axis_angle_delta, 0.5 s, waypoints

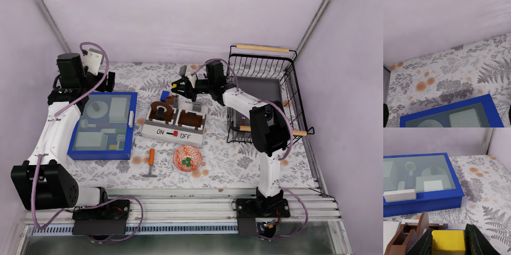R 441 37 203, 19 94 -30, 98 -18 4, 22. L 427 306 307, 88 -7 -47, -18 -97 -19, 94. Camera -165 8 937, 50 -4 -87, -2 -100 4

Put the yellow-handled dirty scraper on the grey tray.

right position: 1.9 -8.4 7.2; rotation: -0.85 -0.27 -0.45 18.3; gripper: 1.1
left position: 0.0 0.0 0.0; rotation: -0.14 -0.99 0.00 0.1
